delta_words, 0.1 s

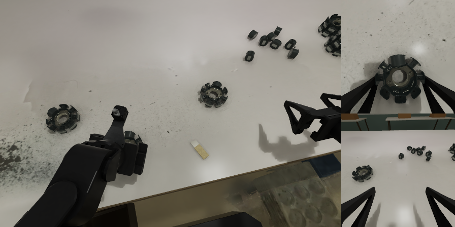R 333 348 225, -20 38 90, 98 0 22, 99. L -114 440 133, 8 90 42, 98 0 -20, 85. Camera 460, 1 88 48, 100 -1 0

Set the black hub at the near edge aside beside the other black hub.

L right 2 up 7 away 1 tipaway 0 close 14
